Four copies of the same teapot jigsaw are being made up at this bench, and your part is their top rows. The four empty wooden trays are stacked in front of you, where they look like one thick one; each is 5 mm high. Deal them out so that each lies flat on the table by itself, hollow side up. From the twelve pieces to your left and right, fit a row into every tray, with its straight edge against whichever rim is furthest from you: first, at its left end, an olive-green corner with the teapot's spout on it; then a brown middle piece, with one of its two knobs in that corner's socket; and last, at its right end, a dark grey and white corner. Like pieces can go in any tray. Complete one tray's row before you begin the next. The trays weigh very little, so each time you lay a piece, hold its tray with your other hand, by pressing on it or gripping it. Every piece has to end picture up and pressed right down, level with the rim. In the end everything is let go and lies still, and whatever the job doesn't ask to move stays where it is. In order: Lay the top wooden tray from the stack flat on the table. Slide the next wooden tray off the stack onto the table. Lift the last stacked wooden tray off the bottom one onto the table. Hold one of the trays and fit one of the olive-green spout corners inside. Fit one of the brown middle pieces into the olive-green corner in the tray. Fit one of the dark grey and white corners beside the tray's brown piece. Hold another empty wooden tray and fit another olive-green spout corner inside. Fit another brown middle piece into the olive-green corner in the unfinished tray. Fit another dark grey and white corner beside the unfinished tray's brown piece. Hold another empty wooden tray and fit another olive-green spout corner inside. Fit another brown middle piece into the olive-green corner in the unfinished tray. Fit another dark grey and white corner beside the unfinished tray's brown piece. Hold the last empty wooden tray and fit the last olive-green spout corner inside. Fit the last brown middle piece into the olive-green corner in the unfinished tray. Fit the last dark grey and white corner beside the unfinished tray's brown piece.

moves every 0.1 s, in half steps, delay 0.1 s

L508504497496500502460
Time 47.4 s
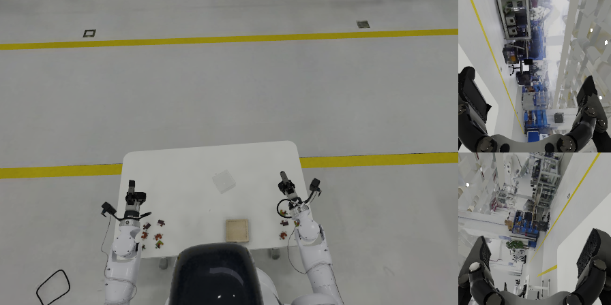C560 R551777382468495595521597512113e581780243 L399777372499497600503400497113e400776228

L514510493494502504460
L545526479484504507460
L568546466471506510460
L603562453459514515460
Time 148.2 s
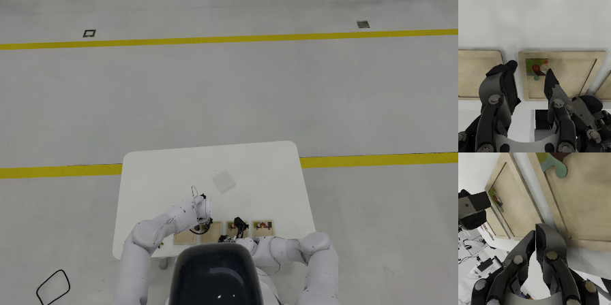C560 R481861333443573538561569461000e573760298 L462858348498600499600502504031e425742304

hold
hold
R500502498 L506510494500500500480
R502502498 L513522491500500500480
L511524489500500500487
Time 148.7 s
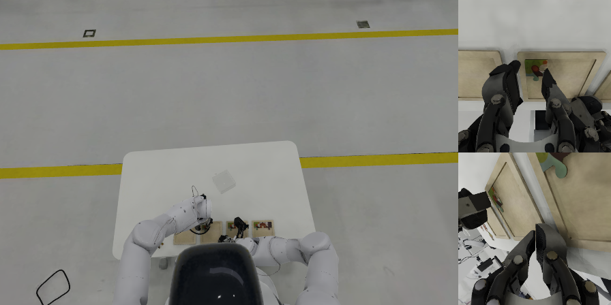C560 R481861333443573538561569461000e573760298 L462859348498600499600502504019e425742304

L505520492
L498512502
L497506510
L498488506500500500520
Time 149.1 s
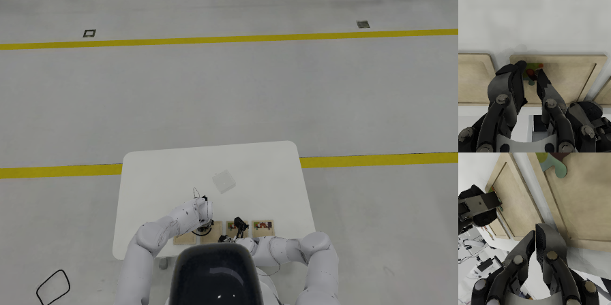C560 R481861333443573538561569461000e573760298 L464862348499600499600501505011e427744303

R500500500 L496472502500500500520
L498478502500500500513
L500490504
hold
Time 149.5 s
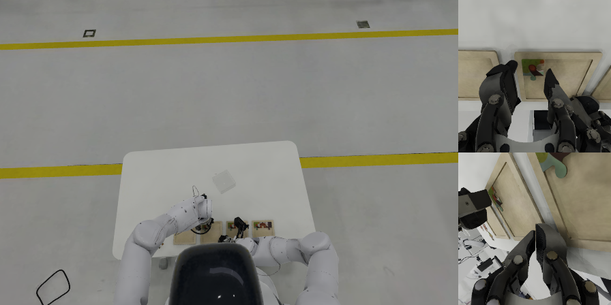C560 R481861333443573538561569461000e573760298 L463858348498600499600502505030e425742304

hold
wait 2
L488498499
L476496496500502500500
L432492491500506500500
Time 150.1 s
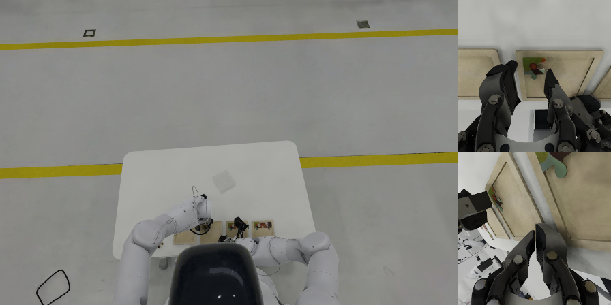C560 R481861333443573538561569461000e573760298 L462858348499600499600501505030e423741304

L397490487500510500500
L359494485500510502500
L349496482500512502500
L343500478500512502500
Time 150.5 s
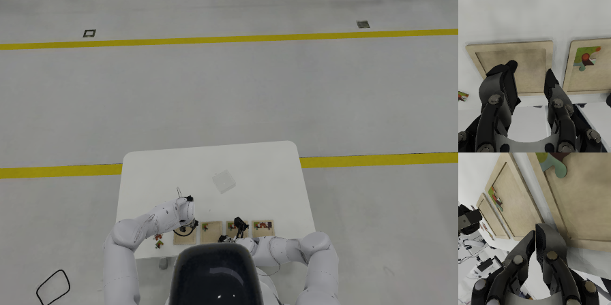C560 R481861333443573538561569461000e573760298 L441856345500600499600500497030e408736302

L345500478500512502500e412482462
L343502478500512502500e421488457
L349504476500510500500
L359508477498510502500
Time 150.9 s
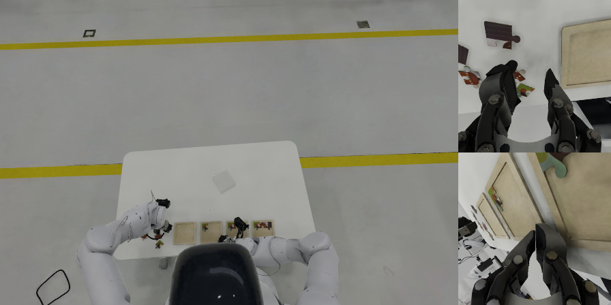C560 R481861333443573538561569461000e573760298 L411857341500600500599500486030e392732295

L369508481500508504500
L413506486
L449508487498502502500
L482504495
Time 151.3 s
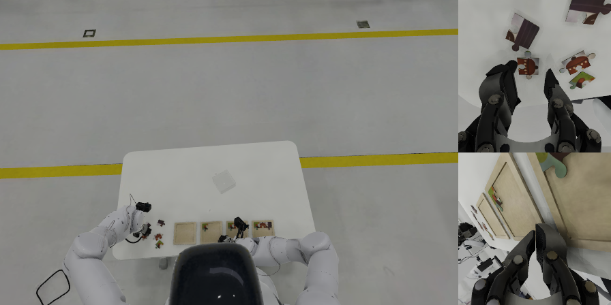C560 R481861333443573538561569461000e573760298 L390857339499600500598501481030e385731291

L490504495
L498502496
L498502496
L496502496
L496502496
L498502496
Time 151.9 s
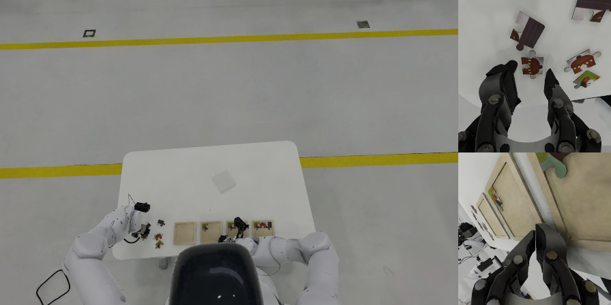C560 R481861333443573538561569461000e573760298 L389858338499600500598501481030e385731290

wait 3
L502512500
L502522500
L504524498
L504522500
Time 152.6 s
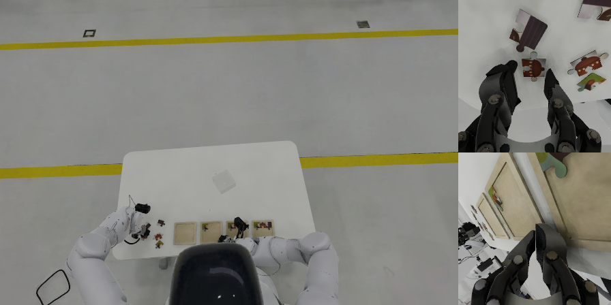C560 R481861333443573538561569461000e573760298 L388861337498600499598502480030e386733291

L504514502
L504508504
L506504504
L506502500
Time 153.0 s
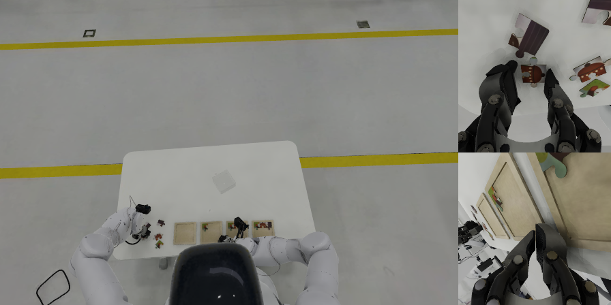C560 R481861333443573538561569461000e573760298 L388863338498600499598502480030e388735291

L506502498
L506502498
L506502498500500498490
L506502498500500498490
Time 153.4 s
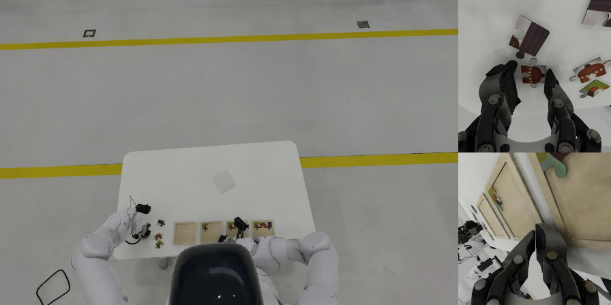C560 R481861333443573538561569461000e573760298 L388863338498600500598502480029e388735291

L506502498500500498493
L506502498
L506502498
L506502498
L506502498500500500507
L506502498
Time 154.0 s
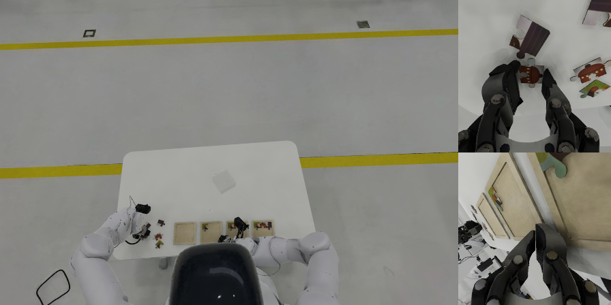C560 R481861333443573538561569461000e573760298 L388863338498600500598502481024e388735291

L506502498
L506502498
L506502498
L506502498
L506502498
L506502498
L506502498
L506492498
L506484498
L520470505500488500500
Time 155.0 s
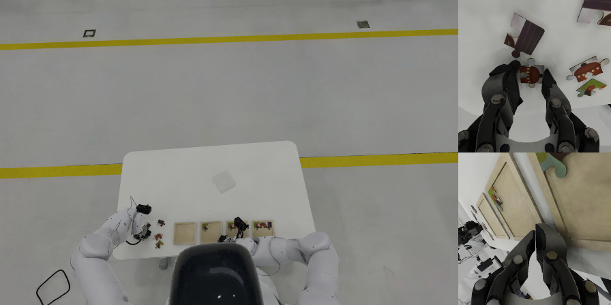C560 R481861333443573538561569461000e573760298 L389862337499600499598501480024e387735291

L531460512502474500500
L583470518502450498500
L615482522502430498500
L647492522502422496500
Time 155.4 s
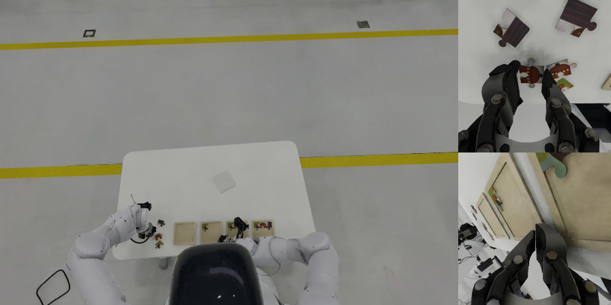C560 R481861333443573538561569461000e573760298 L399857339497600499599503510024e387733291

L653496520500416498500
L659500521500416496500
L661500521500414496500e564578500
L657502516500412496500
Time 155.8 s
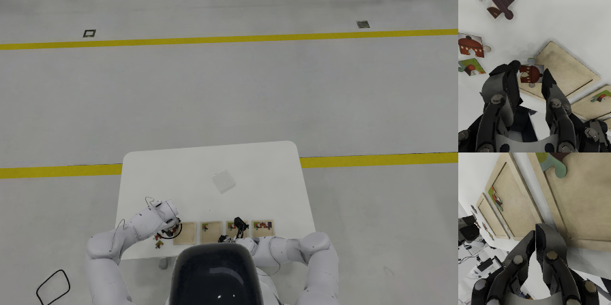C560 R481861333443573538561569461000e573760298 L429856343498600499574502567024e396742293

L659502517500408496500
L659504517498404498500e620558510
L672510509494396498500e644552510
L640518501492418499500e636536507
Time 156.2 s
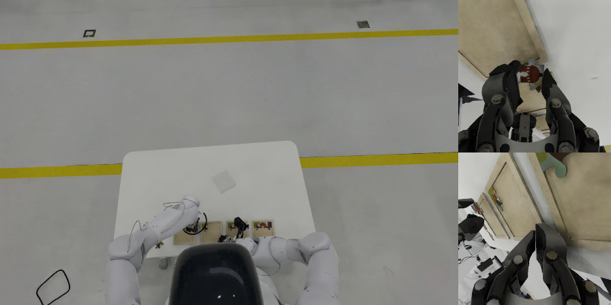C560 R481861333443573538561569461000e573760298 L455857349500600501527499596024e411753294

L603522493494448498500e610522499
L542518501498478500500
L508510503500494500500
L500504504
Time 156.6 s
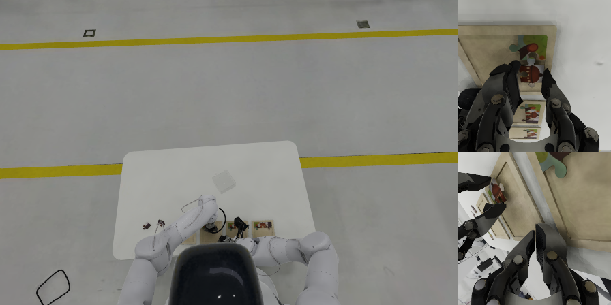C560 R481861333443573538561569461000e573760298 L473860348501600498495502600024e430757294

hold
L496500502
L498498502
L498498504
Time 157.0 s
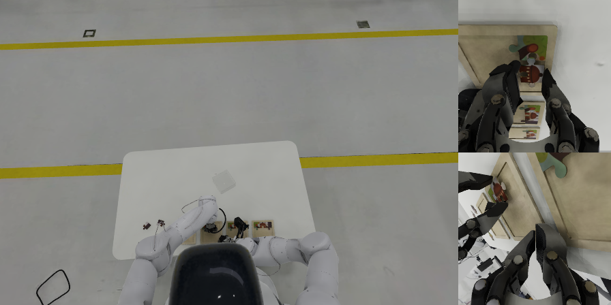C560 R481861333443573538561569461000e573760298 L473861348501600499494501600024e430757294

L498500504
hold
hold
hold
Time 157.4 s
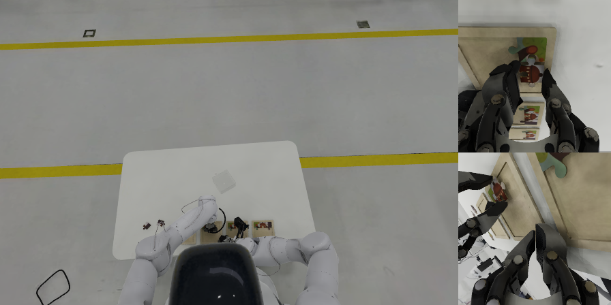C560 R481861333443573538561569461000e573760298 L472861349501600499494501600024e430757294

R500502498 L500500500
R502502498 L498500498500502500500
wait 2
L498500498498500500514
L498498498498500500505
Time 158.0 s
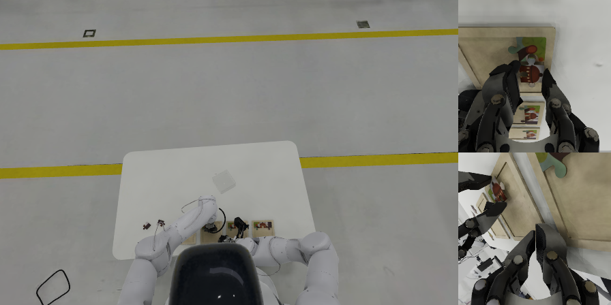C560 R481861333443573538561569461000e573760298 L472861348501600499495501600026e430757294

L498496500
L498496498
L498498496500500500481
L500502496500500500481
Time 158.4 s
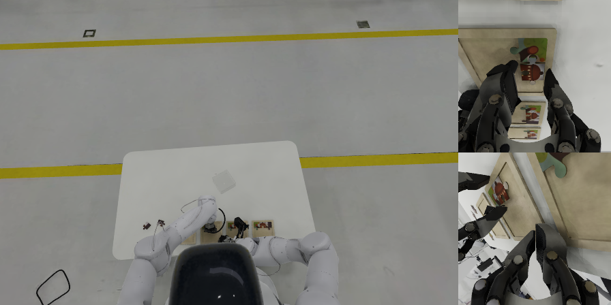C560 R481861333443573538561569461000e573760298 L472860348501600498495502600026e429757294

L498510494500500500488
L498514494
L498512500e512494507
L498506506e515490509
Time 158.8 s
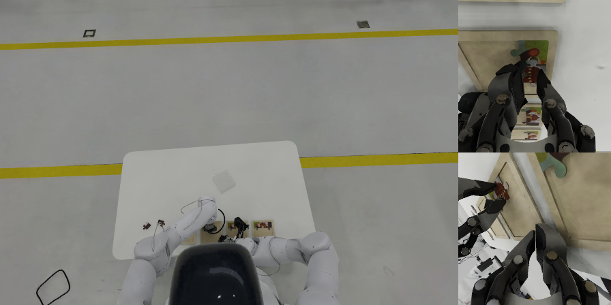C560 R481861333443573538561569461000e573760298 L472861348501600499495501600011e429758294

L488504505
L482502503
L484486501500500502522
R500500500 L488472499500500502522
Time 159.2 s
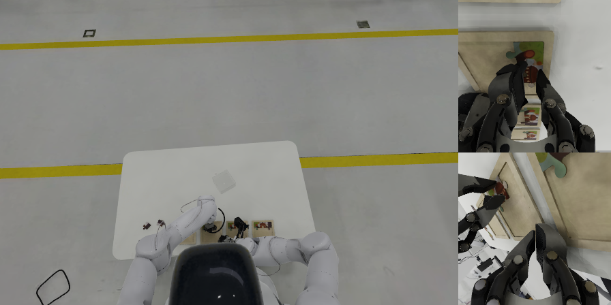C560 R481861333443573538561569461000e573760298 L471861349501600499496501600014e430756295

L498478502500498500513
L502490502
hold
hold
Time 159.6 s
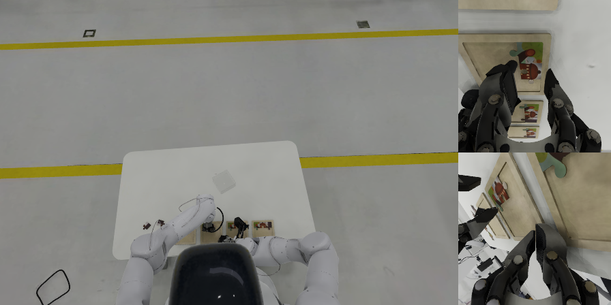C560 R481861333443573538561569461000e573760298 L470858349500600499495501600031e426755296

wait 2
L486498501498502500500
L470496502498506500500
L423492507500512500500
L385490510502518500500
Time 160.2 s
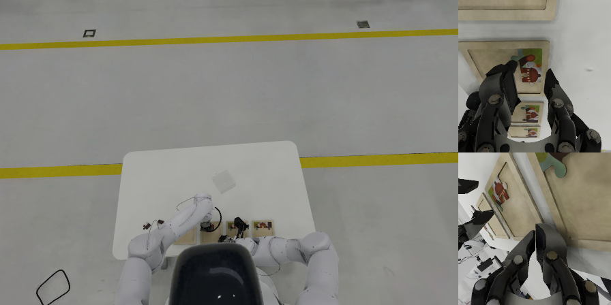C560 R481861333443573538561569461000e573760298 L466857349501600498498502600031e422755296

L355494512502518502500
L351496512500520502500
L349500510500520502500
L347502512500520502500
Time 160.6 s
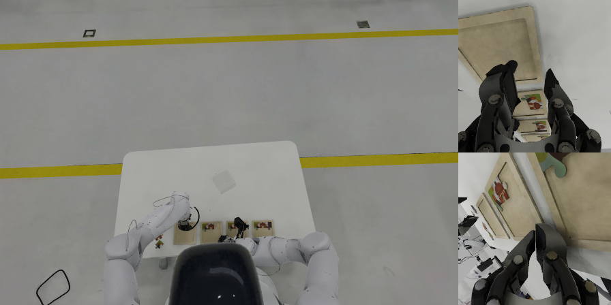C560 R481861333443573538561569461000e573760298 L439856351502600498514501599031e406750294

L351506510500518502500
L359506511500516504500
L401504505500512504500e491474509
L440502504500506504500e499480512
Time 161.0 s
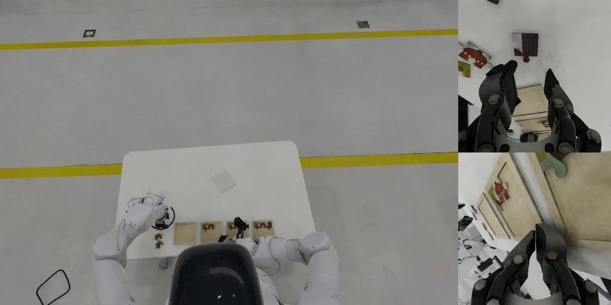C560 R481861333443573538561569461000e573760298 L412858353502600498527501596031e398745293

L474500502
L492500501
L502500500
hold
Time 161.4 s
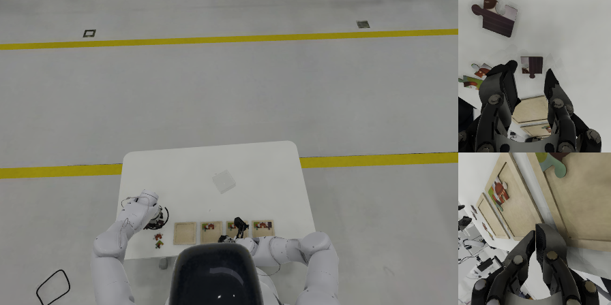C560 R481861333443573538561569461000e573760298 L407858353500600498529502596031e398743295

L500510500
L500520500
L500526496
L500526496
L498518496
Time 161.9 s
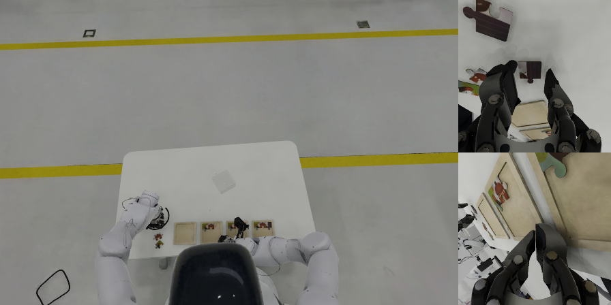C560 R481861333443573538561569461000e573760298 L407861354500600499529501596031e401745295

L498510496
L498504498
hold
Le505490508
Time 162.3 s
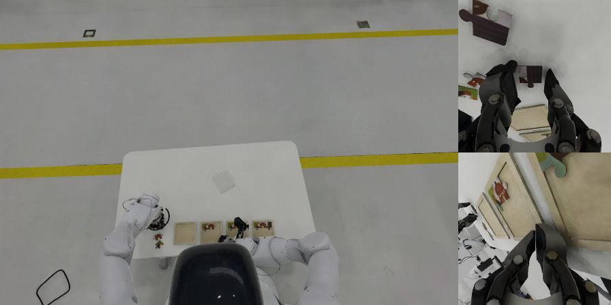C560 R481861333443573538561569461000e573760298 L407863354500600498529501596031e403746295

L500502496e505490508
L498502498500504502490
L500502498500500500490
L502502498500498498493
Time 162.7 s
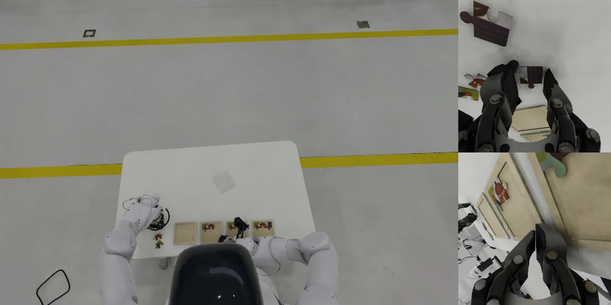C560 R481861333443573538561569461000e573760298 L407863353500600498530502595026e403745296

hold
hold
hold
L502492498500500500507
L502484498
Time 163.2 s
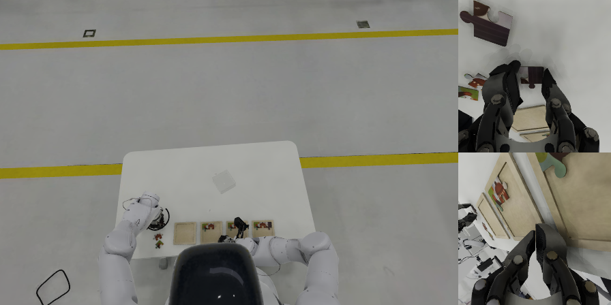C560 R481861333443573538561569461000e573760298 L407863353500600498529502596024e403745296

L524470500500512500500
L546460503500522500500
L592470498500542498500
L621484494500558498500
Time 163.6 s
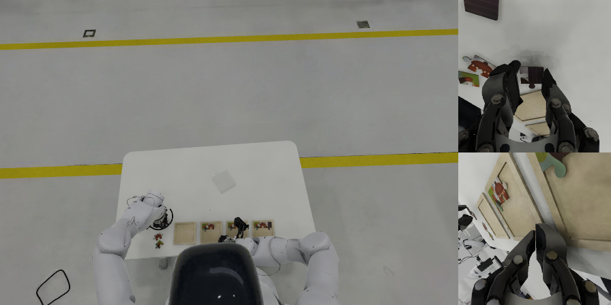C560 R481861333443573538561569461000e573760298 L414858353499600498541502591024e401740297

L649494488498568498500
L651496490500570500500
L649498490500570500500
L647498490500570500500
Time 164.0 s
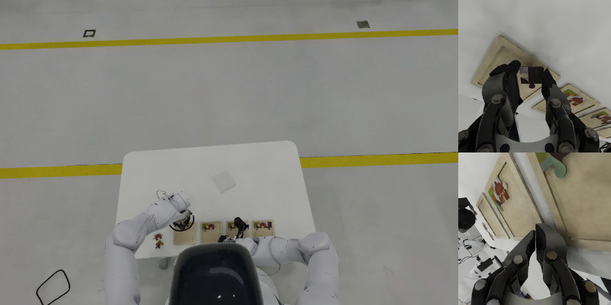C560 R481861333443573538561569461000e573760298 L443856351500600499579501561024e413738303

L641502491500568502500
L637508493500566502500
L605516495500550502500
L573522495500536502500
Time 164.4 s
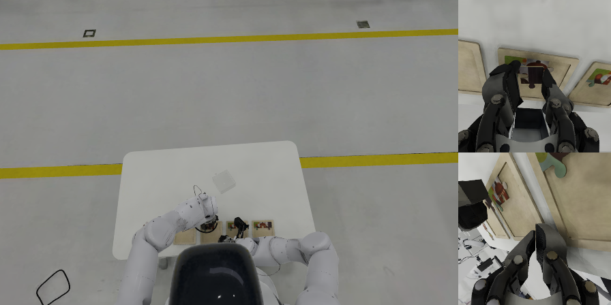C560 R481861333443573538561569461000e573760298 L472857349500600499598500517024e435739305

L530518500502518502500
L508510501
L494504504
L494500506
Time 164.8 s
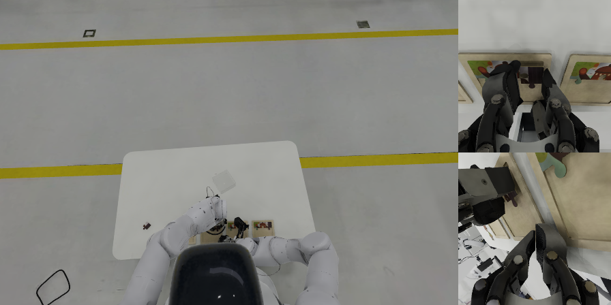C560 R481861333443573538561569461000e573760298 L479860348499600499600501506024e444743302

L496500504
L496500504
L496498502
hold
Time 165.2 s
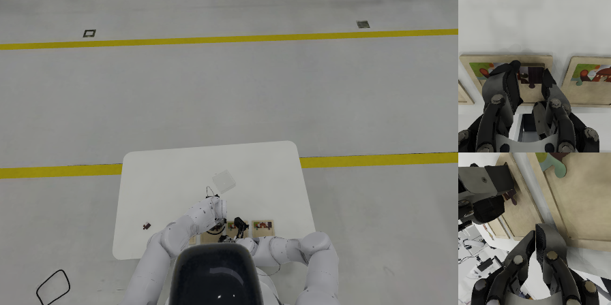C560 R481861333443573538561569461000e573760298 L479861348499600500600501505024e445744302

L498498504
L498500504
hold
hold
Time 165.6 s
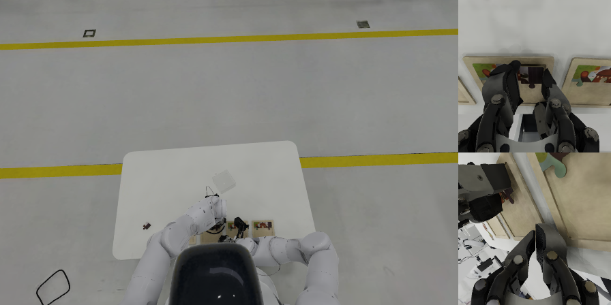C560 R481861333443573538561569461000e573760298 L478860349498600500600502506024e445743302

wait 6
R500502498
R502502498 L502502500
L502502500
hold
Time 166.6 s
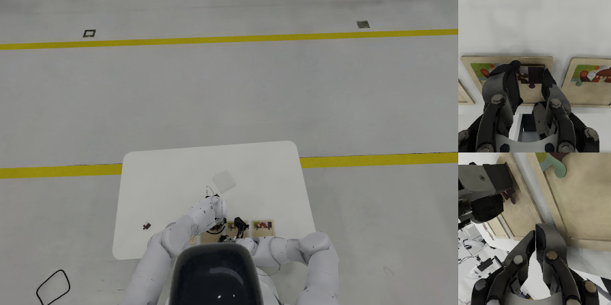C560 R481861333443573538561569461000e573760298 L479861349499600500600501506024e445744302

L498500502500500500514
L498498502500500500505
L498496498
L498496496
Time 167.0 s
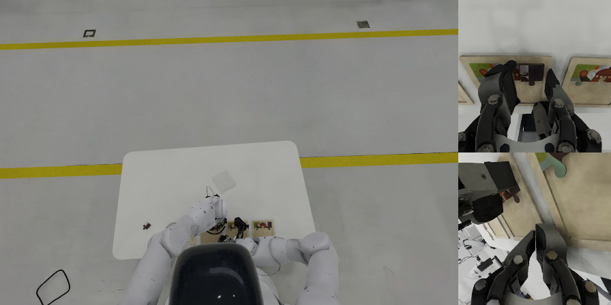C560 R481861333443573538561569461000e573760298 L479861349499600500600501505031e445744302

L502498496500500500481
L502500496500500500481
L502508496500500500489
L500512496
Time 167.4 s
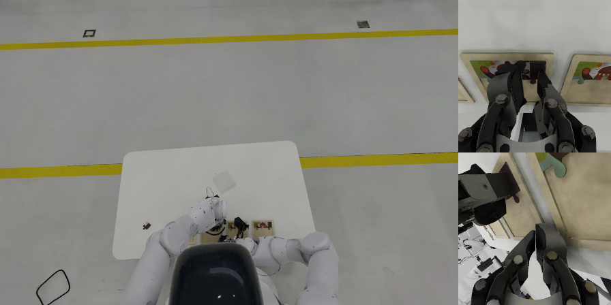C560 R481861333443573538561569461000e573760298 L478861348498600500600502505012e444743302

L500510502
L498506506
L492504505
L486504501
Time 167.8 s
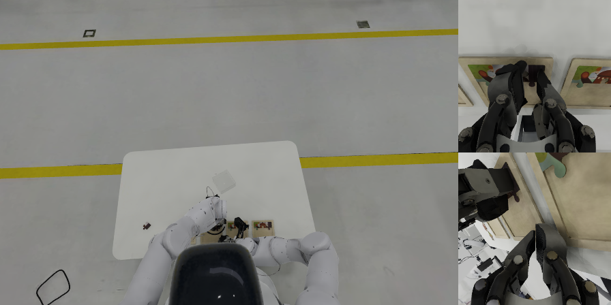C560 R481861333443573538561569461000e573760298 L479862349499600499600501506011e445744301

L486488501500500500520e469490512
R500500500 L488472501500500500520e459476519
L500476502498498498514
L504488504
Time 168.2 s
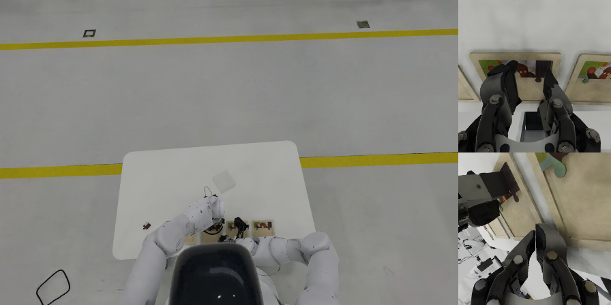C560 R481861333443573538561569461000e573760298 L476859348498600499600502505029e441743303

hold
hold
hold
R498492502 L490496497502496500500
R496486504 L480494495502492500500
